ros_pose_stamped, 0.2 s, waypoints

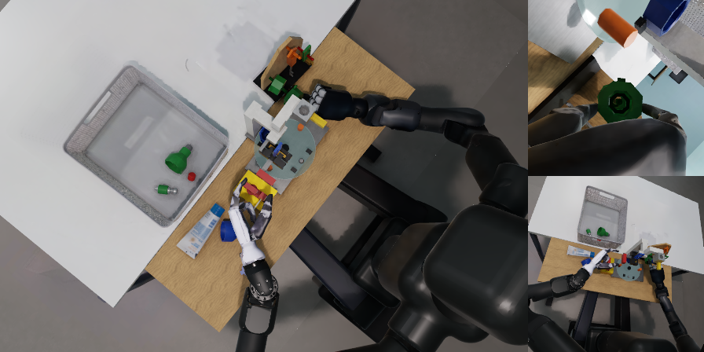R 481 -183 88, 85 25 -46, 17 69 70, 46, tips -30 90 162, -35 153 177, -32 94 110, -52 98 108, -68 101 103. L 416 78 194, 0 -100 9, 100 0 0, 58, tips -7 102 161, -6 181 165, 9 105 109, 27 109 111, 48 115 108. Camera 356 140 1351, 6 -8 -99, -81 -59 0
right_pose: {position: {x: 0.4808, y: -0.1828, z: 0.0881}, orientation: {x: 0.263, y: 0.812, z: 0.294, w: 0.430}}
right_gripper: {position: 0.0455}
right_thumb: {thumb_x: -0.0305, thumb_y: 0.0900, thumb_z: 0.1619}
right_index: {index_x: -0.0348, index_y: 0.1527, index_z: 0.1765}
right_middle: {middle_x: -0.0319, middle_y: 0.0939, middle_z: 0.1104}
right_ring: {ring_x: -0.0517, ring_y: 0.0977, ring_z: 0.1076}
right_little: {little_x: -0.0676, little_y: 0.1011, little_z: 0.1030}
left_pose: {position: {x: 0.4161, y: 0.0781, z: 0.1941}, orientation: {x: 0.478, y: 0.478, z: -0.522, w: 0.520}}
left_gripper: {position: 0.0578}
left_thumb: {thumb_x: -0.0070, thumb_y: 0.1020, thumb_z: 0.1614}
left_index: {index_x: -0.0065, index_y: 0.1807, index_z: 0.1652}
left_middle: {middle_x: 0.0091, middle_y: 0.1055, middle_z: 0.1090}
left_ring: {ring_x: 0.0273, ring_y: 0.1095, ring_z: 0.1108}
left_little: {little_x: 0.0478, little_y: 0.1152, little_z: 0.1081}

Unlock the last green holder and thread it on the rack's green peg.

right_pose: {position: {x: 0.4803, y: -0.1826, z: 0.0860}, orientation: {x: 0.261, y: 0.812, z: 0.295, w: 0.431}}
right_gripper: {position: 0.0000}
right_thumb: {thumb_x: -0.0305, thumb_y: 0.0897, thumb_z: 0.1620}
left_pose: {position: {x: 0.4161, y: 0.0781, z: 0.1940}, orientation: {x: 0.477, y: 0.478, z: -0.522, w: 0.521}}
left_gripper: {position: 0.0613}
left_thumb: {thumb_x: -0.0070, thumb_y: 0.1027, thumb_z: 0.1613}
left_index: {index_x: -0.0064, index_y: 0.1803, index_z: 0.1653}
left_little: {little_x: 0.0478, little_y: 0.1152, little_z: 0.1080}
